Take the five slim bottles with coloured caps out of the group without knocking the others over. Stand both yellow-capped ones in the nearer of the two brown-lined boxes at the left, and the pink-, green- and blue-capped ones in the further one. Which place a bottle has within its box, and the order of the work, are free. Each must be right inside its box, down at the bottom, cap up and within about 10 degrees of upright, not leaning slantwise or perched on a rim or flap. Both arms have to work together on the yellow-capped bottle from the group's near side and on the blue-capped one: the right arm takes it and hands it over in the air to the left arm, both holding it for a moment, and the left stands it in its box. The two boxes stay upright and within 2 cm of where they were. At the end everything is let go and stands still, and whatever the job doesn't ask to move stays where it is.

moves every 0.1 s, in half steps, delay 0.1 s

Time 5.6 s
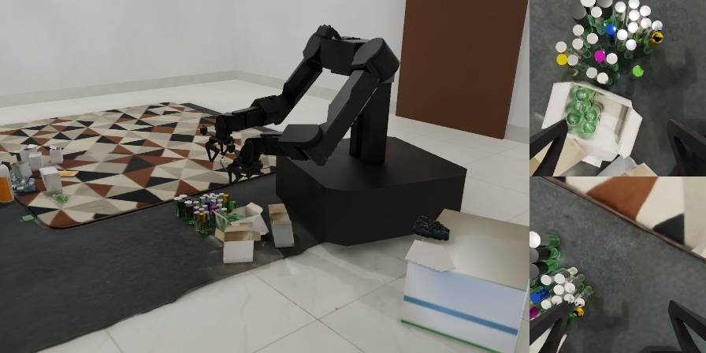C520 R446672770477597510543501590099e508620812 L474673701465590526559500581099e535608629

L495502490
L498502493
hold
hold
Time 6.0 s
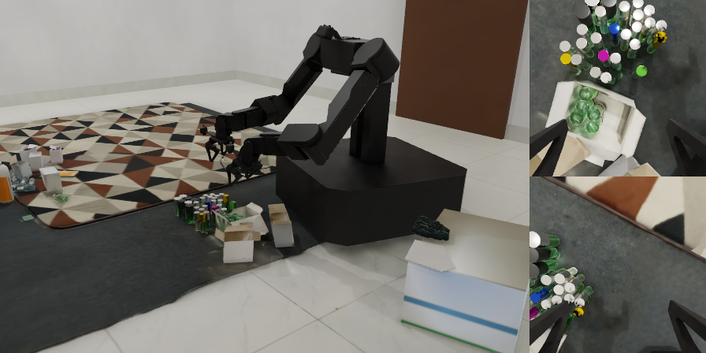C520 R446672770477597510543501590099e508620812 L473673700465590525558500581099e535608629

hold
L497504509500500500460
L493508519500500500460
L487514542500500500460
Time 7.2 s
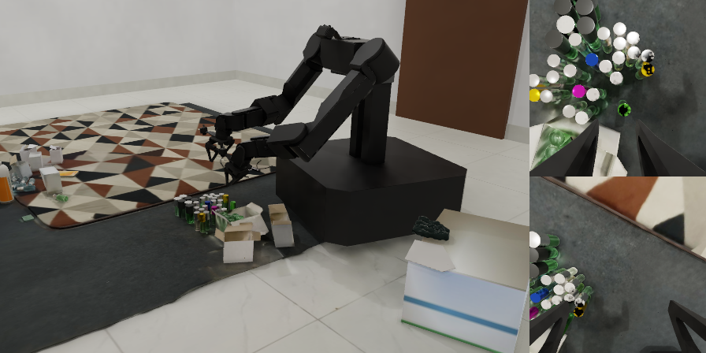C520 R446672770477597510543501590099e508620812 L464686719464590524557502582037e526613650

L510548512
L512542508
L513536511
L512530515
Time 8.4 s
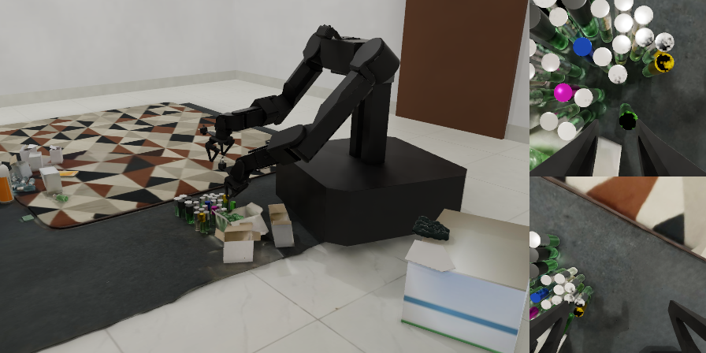C520 R446672770477597510543501590099e508620812 L463698718464590523557502582037e526616657

L513510517
L514506520
L514506520
L511504517
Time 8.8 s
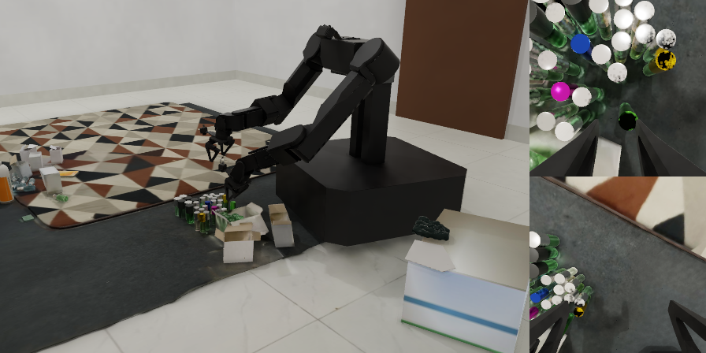C520 R446672770477597510543501590099e508620812 L464699718464591523557502582037e527616658

L505502510
hold
hold
hold
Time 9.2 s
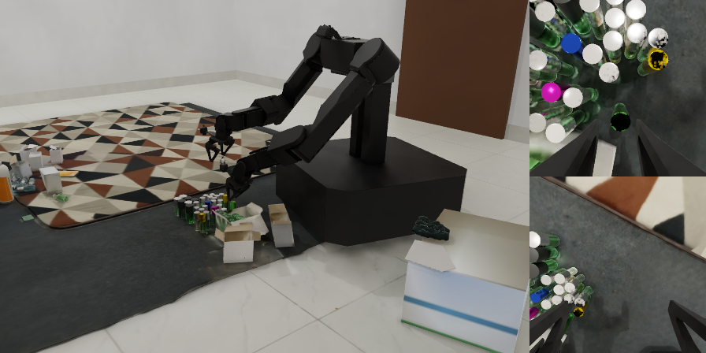C520 R446672770477597510543501590099e508620812 L465699720465591523558501582037e527617659

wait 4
L500506500
L500514500
L501520498
L501522496
L500520494
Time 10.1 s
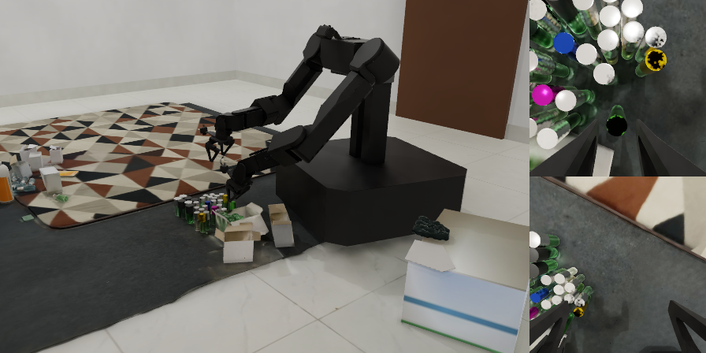C520 R446672770477597510543501590099e508620812 L465701721465590524558501582037e527618661

L500520494
L500520494
Re492490504 L500522494
Re492490506 L499520496
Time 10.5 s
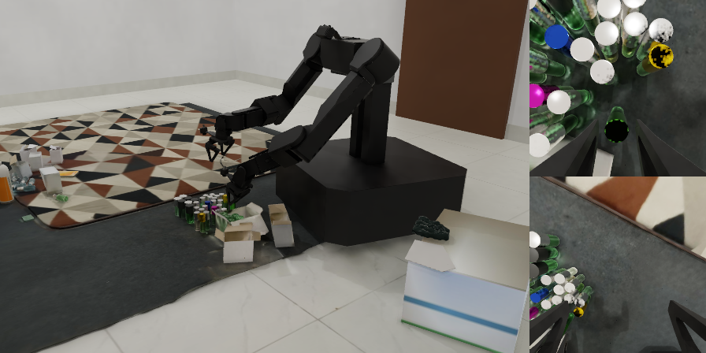C520 R446672769477597510543501590099e508620812 L465705721465590524558501581037e527618663

R498496506 L499516496
R499496508 L501508496499500497474
R501498504 L501504498501500498474
L499500497500500500488
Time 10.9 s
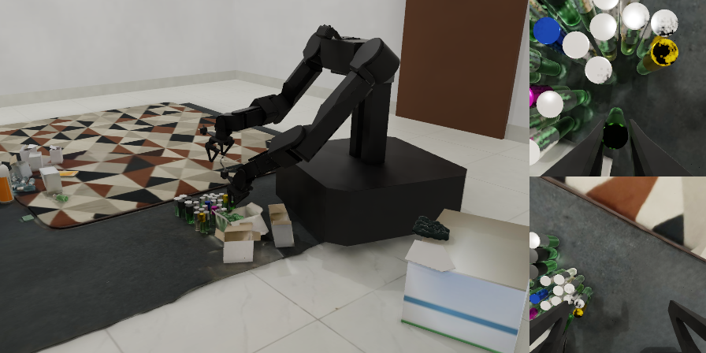C520 R446672770477597511543500590099e507619812 L465707721465591524558501581021e527618665

L499502496500498500493
L490494486499496502493
L481488476497496501493
L485474484
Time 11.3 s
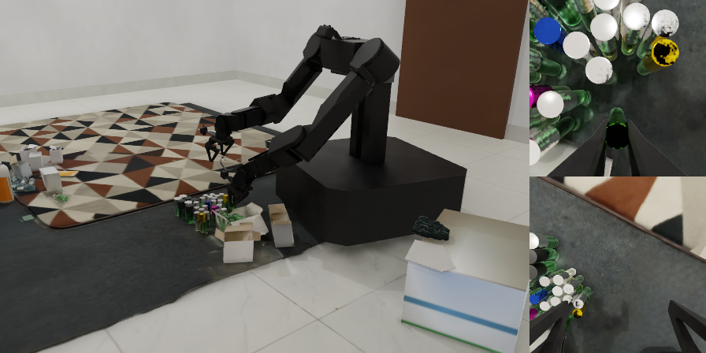C520 R446672770477597511543500590099e507619813 L465707721465591524558501582018e527618664

L487462493
L486450497
L482440502504500506490
L480436501506502506490
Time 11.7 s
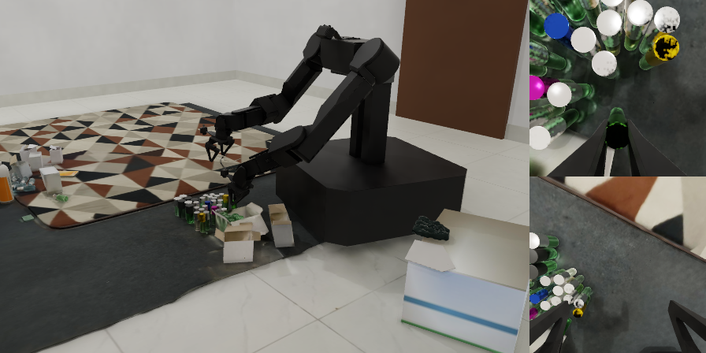C520 R446672770477597511543500590099e507619813 L466704720466592522557502582018e527618662

L483438500505502504490
L484440497
L484438498504500506490
R504502489500500500460 L487436502504500506490
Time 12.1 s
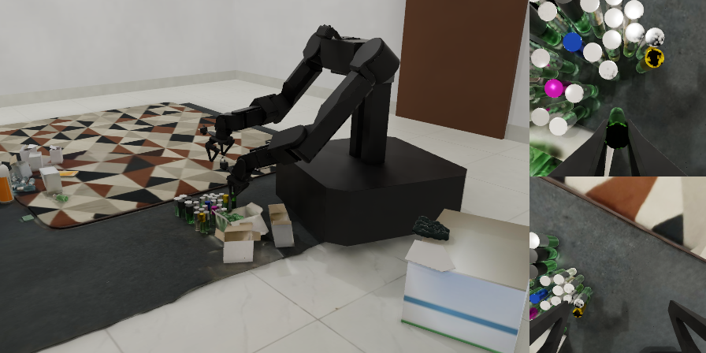C520 R446672770477597511543500590099e507619813 L466696720466591522557501582018e527616657

R508506477500500500460 L487434502
R515512452500498500460 L487420502505500504490
R519516428500498500474 L485408499504500506490
R519516428496496499489 L484424497504502508490
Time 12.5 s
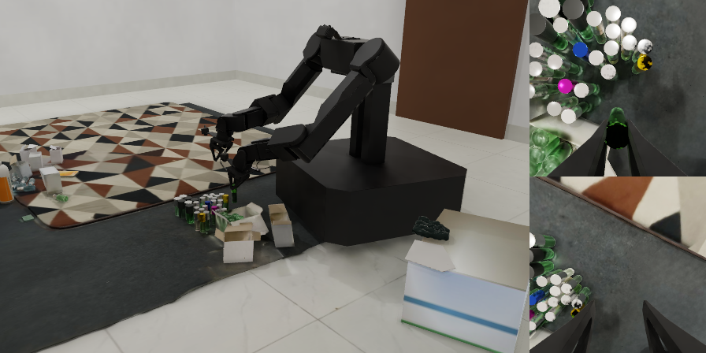C520 R448673768477596513544498590043e506620811 L466686720467592522557500583018e527614652

R520518433 L489434477504496506490
R520520437 L496440452503486503490
R525526424 L495440443503486503490
R524530428 L494454439502486505490
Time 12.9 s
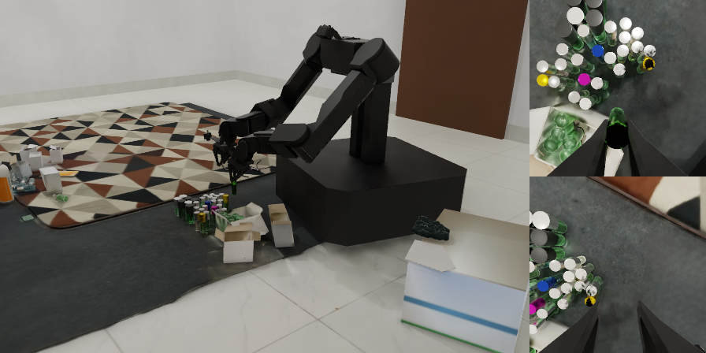C520 R452676756476596512543500590036e506623803 L467677714465591521552500586018e528612645

R518532443 L495466437502484505490
R521536442 L501478426501482503490
R519528458 L500484451501488503490
R518532468e529532461 L503486456504488501490
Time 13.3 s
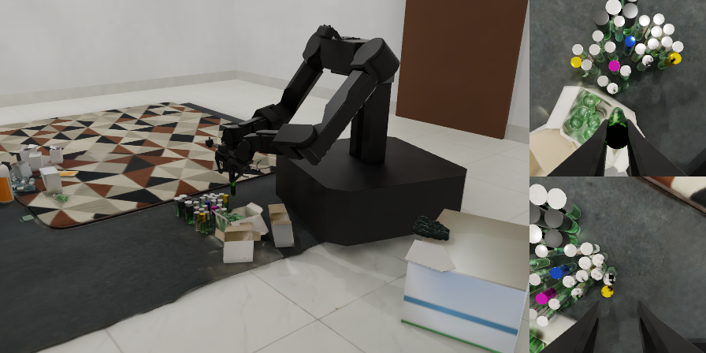C520 R454680745475596511542501591036e507628794 L467673701461591516541502591018e532611636

R517540476e538536458 L509490446504484501490
R533556461497504490500 L512490432504480501490
R525538473498502493500 L507494445500486500490
R513532488498504495500 L504488453502488501490
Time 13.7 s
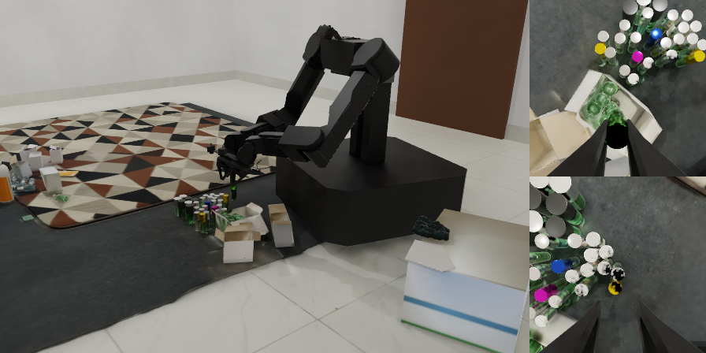C520 R456685741475596512541500591036e511633788 L468674689460591511531502595018e537611630

R508536494 L504482448503484503490
R520548490498502493500 L505482432503480503490
R521538488498502493500e533524472 L506492441502486501490
R517530493500504494500e530520475 L504488448502486501490
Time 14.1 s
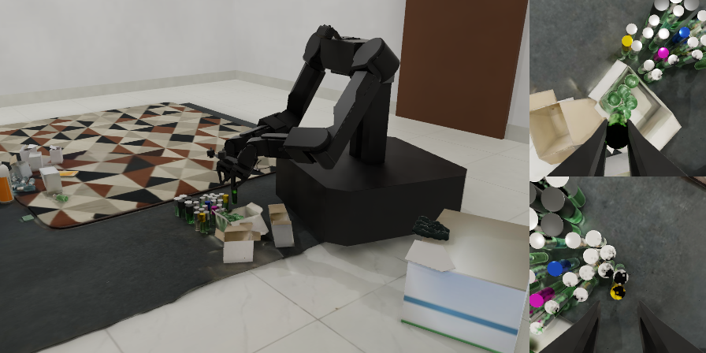C520 R455689741473596511541501591036e514635785 L469673678459591507520502598018e542610624

R517528489498504493500 L504484442504482501490
R517528489498502493500 L505482434503482503490
R516524491498502495500 L506488443499486502490
R518522492 L507490445502486501490
